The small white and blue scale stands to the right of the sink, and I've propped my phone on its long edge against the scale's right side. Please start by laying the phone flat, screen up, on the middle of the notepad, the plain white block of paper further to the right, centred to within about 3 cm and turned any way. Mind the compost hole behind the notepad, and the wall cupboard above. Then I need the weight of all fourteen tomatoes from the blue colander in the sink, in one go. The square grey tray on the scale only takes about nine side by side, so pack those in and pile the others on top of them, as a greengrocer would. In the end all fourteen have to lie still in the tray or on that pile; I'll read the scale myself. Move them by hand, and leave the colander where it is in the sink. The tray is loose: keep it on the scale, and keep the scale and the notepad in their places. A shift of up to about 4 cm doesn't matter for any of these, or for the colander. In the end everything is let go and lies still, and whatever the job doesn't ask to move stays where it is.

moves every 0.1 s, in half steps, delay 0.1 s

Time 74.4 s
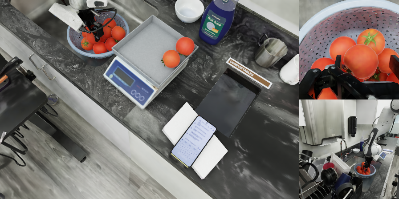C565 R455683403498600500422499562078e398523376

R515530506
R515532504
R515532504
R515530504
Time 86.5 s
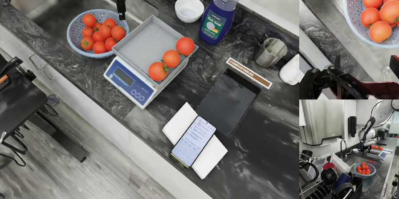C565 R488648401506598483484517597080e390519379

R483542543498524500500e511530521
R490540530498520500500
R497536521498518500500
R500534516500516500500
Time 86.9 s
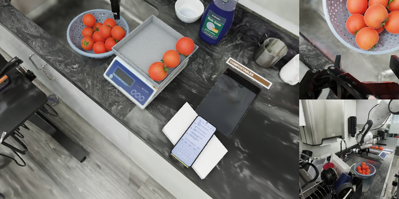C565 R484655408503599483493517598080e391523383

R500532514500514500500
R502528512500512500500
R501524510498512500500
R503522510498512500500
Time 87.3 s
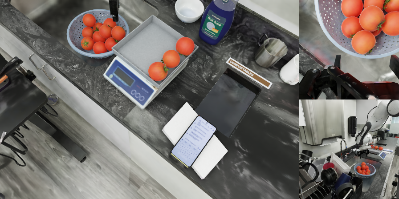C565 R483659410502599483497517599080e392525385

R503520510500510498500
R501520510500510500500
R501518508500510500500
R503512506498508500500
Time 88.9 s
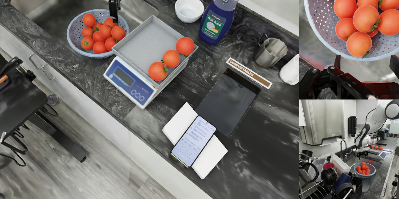C565 R483663412502599483503517599079e393529386

hold
hold
hold
hold
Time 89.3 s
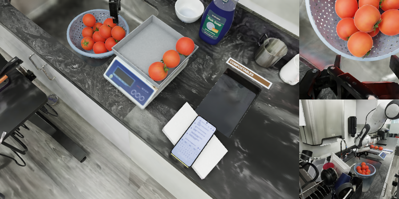C565 R483663412502598483502517598079e393529386

R499528494500500500495
R499558490500500500495
R500572488
R506584487
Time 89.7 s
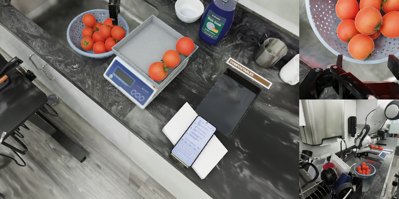C565 R482666411500598482502518598074e394530386

R511580491
R514570496
R514558500503500496500
R513540504505500495500
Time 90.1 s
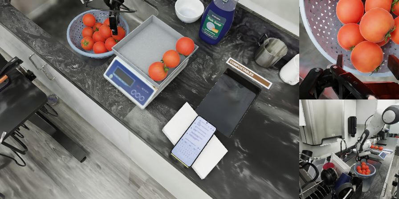C565 R481677408500598481502519598074e397536388

R513532506505500495500
R511528507505500495500
R511526505506500497500
R511526505506502497500
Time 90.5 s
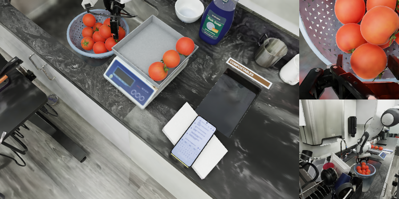C565 R482682408501598480501520598074e399540388

R511526505506502497500
R511526505506502497500
R511524505505500495500
R509520507505500495500
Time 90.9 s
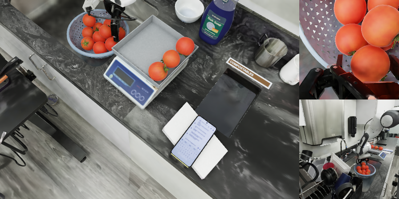C565 R482685407500598480502520598074e400542389

R509514507505500495500
R507508509506500497500
R509506509506502497500
R509504507508502497500
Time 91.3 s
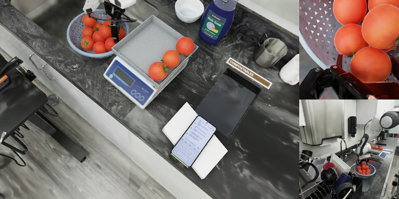C565 R482686407500598480502520598074e400543389

R507504505506500497500
R504504501
hold
hold
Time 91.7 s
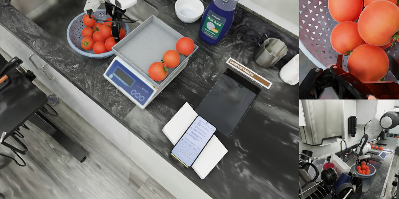C565 R483687408502598483503517598074e400543389

hold
hold
hold
R498498498500500500460
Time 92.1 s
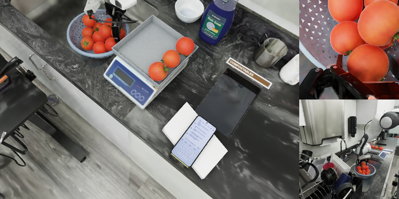C565 R483687408502599483502517599074e401543389

R498498498500500500460
R498498498500500500460
R498498498500500500460
R498498498500500500460
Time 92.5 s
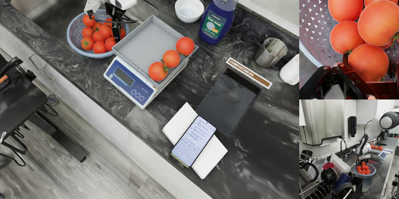C565 R483687408502599483502517599058e401543389

R498498498500500500460
R498498498500500500460
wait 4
R498466502
R497432508
R501396510
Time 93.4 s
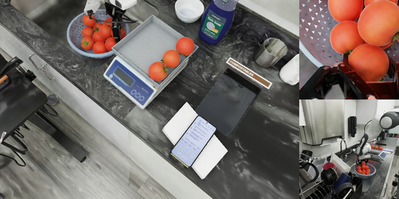C565 R483686408502599483502517599058e400542389

R503366508502500500490
R503348496506498499490
R506340481510496499490
R508338469512494498490
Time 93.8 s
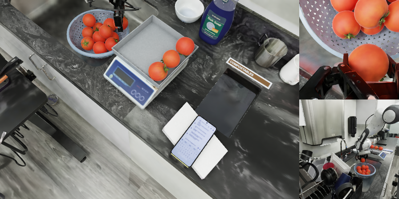C565 R487671410505599487502513599058e397533386

R509340462512494498490
R520348455514494498490
R529358448516494498490
R539386442514494498490
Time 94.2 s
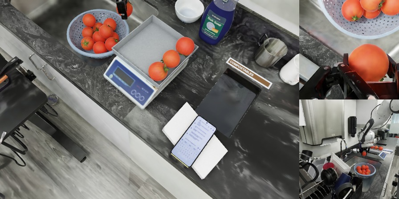C565 R493649406509599495500505600058e393520377

R545412440514494498490
R547434445514494500490
R552456449514494500490
R559468454514496500490
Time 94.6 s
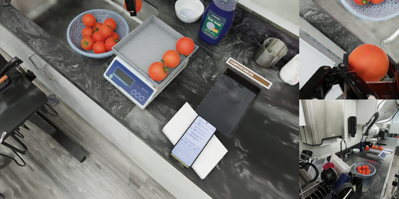C565 R501636395513599502497498600058e393514369

R567474457514496498490
R575480458514496498490
R581486457512494498490
R585494457512494498490
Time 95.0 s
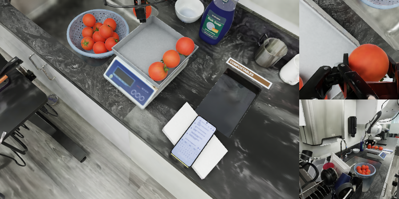C565 R510632386515598509496492600058e397514363

R589502456512494498490
R593506457512494498490
R593508457512494498490
R572508476510496501490
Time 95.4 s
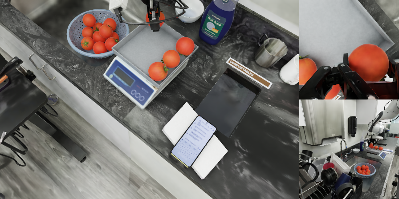C565 R520631376517597515494486599058e402517358

R561524488508496501490
R548536498506496501490
R543542502504496501490
R535544507
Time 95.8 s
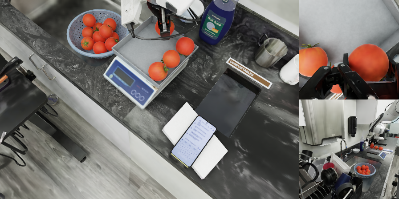C565 R526633371518597518493483598058e407521355

R530540510
R526534513
R524526513
R524516513
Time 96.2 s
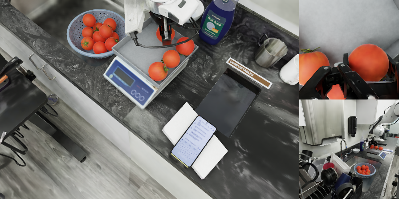C565 R528640370517597519492483598058e410525355

R524514511
R524516511
R522518511
R522520511
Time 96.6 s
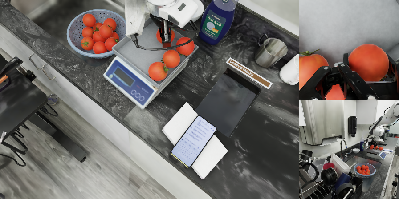C565 R528642370516597519492483598058e411527355

R522516511
R522510511
R524504511
R522502511
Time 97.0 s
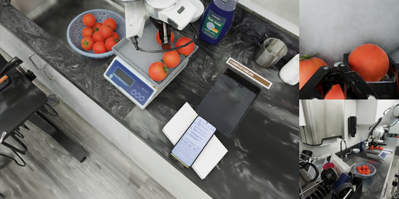C565 R528644370516597519492483598058e412528355

R519502510
R513504506
R506504503
hold
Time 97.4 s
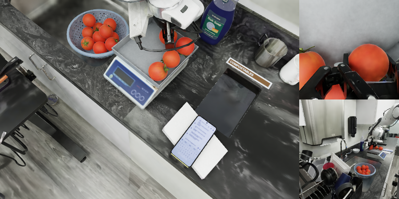C565 R531644372518597519491482598058e413530355

hold
R494498501
R494498501
R494498499
R494498499
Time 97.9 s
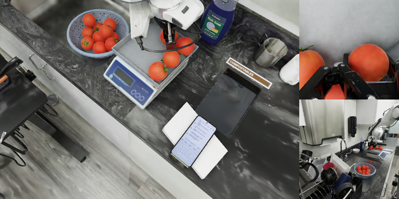C565 R531645372518596519491482598058e413530355

R496498499
R496498499
R496498499
R496498499
R496498501
R496498501
R496498501
R496498501
R496498501
R496498501
R496498501
R496498499
R498498498500500500514
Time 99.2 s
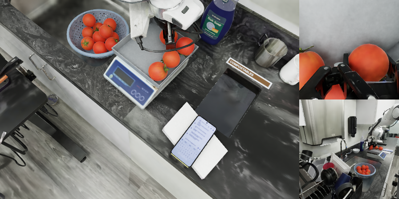C565 R531645372517597520491482598058e413530355

R498498498500500500506
R498498498500500500506
hold
hold
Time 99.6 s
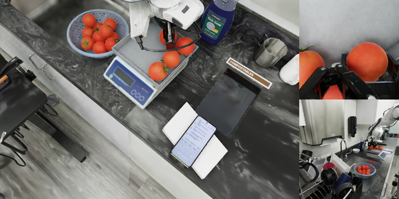C565 R531644372517597520491482598063e413530355

R496502499
R498504498
hold
hold
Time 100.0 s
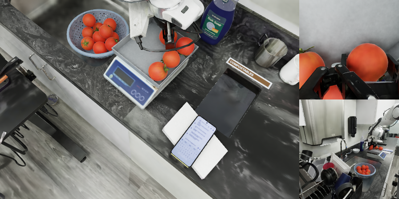C565 R531644372517597520491482598063e413530355

hold
R498466498
R493434495
R473420508498490500500
R450418517494478501500
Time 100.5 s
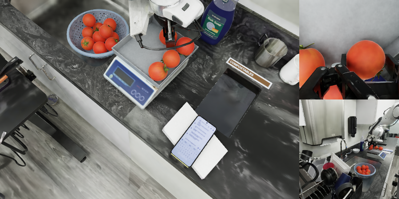C565 R531641372517596520491481598063e412528355

R428442534490468501500
R413466544488460500500
R415486541488462500500
R415496541486456500500
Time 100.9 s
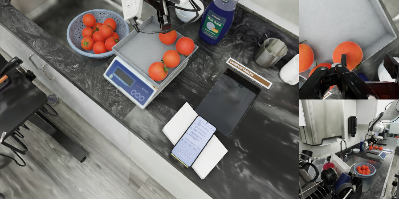C565 R523631378514597521480482596063e406520355

R418498539486452498500
R419498541486448498500
R417496545485448496500
R440496532489460495500
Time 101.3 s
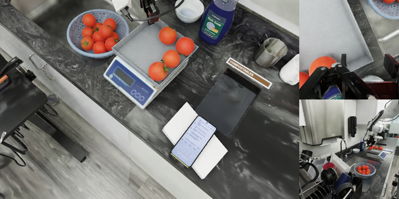C565 R510631385508598518460486590063e400514356

R440500532489460495500
R440508532489458493500
R451510527491462493500
R448520533491460493500
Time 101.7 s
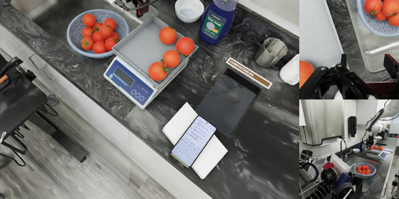C565 R501631391505599516446489583063e396511357

R444526536489456493500
R457524526491462493500
R457530528489460493500
R458536530489454493500
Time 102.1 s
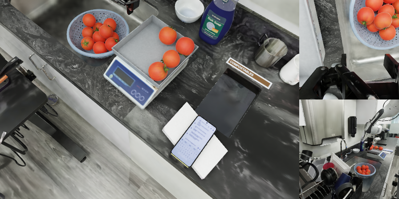C565 R491636397502599513430492571063e393509359

R454548532489450493500
R452558537489446493500
R469546528491458493500
R473552528491460493500
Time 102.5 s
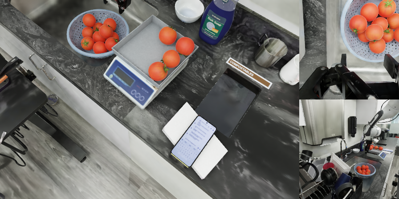C565 R482642402499600509416494555063e392509361

R476560529491458493500
R485556524493464493500
R482564529491462493500
R482564529491460493500
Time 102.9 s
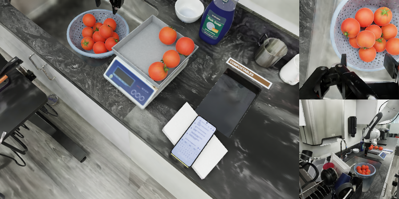C565 R476647405498600506409496542063e392510363

R484562528493462493500
R491560525495468493500
R500554518495474495500
R508548513497480494500
